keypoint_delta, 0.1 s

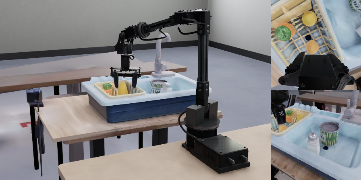R -33 339 1244, 0 100 -2, 100 0 -5, 46. Camera 450, 0 28 96, 100 0 0

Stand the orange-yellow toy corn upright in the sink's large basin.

R492506502505500506496500502
